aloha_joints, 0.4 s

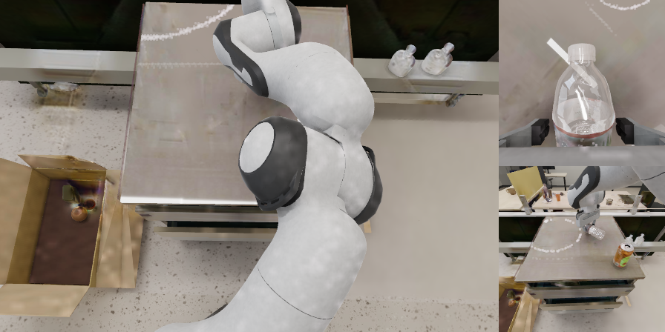R joints -32 65 41 -74 -49 113 19, 706 -79 49, -13 -11 -98, 69 -72 -1, 77. Camera 146 -36 901, 31 0 -95, 1 -100 0
[-0.564, 1.126, 0.709, -1.287, -0.854, 1.974, 0.333, 0.99]

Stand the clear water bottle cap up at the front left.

[-0.560, 1.143, 0.698, -1.289, -0.873, 1.998, 0.346, 0.89]
